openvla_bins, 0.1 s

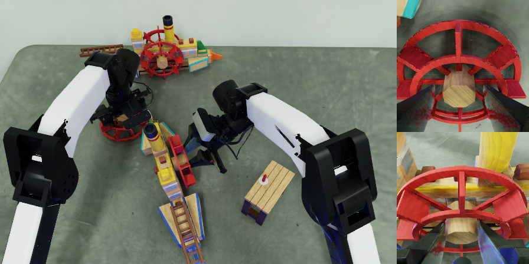R -34 67 734, -75 58 32, -33 -75 58, 31. L -211 -41 861, -15 39 91, -83 45 -32, 51. Camera 708, 0 -58 -81

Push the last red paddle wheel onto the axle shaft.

128 128 128 128 128 128 0 128 129 129 127 128 128 148
